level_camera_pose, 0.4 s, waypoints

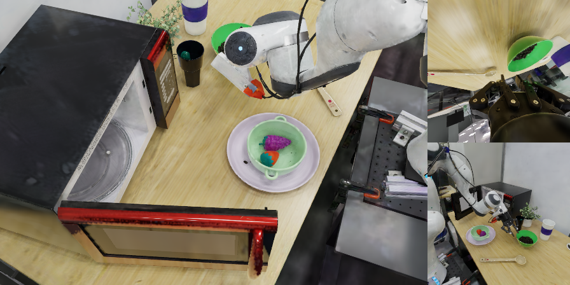R 134 853 861, 22 68 70, -76 -33 56, 36. Camera 972, 0 84 54, 100 0 0
R534713465522568570424467556036

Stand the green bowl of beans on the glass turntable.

R533716467523568570424467557036
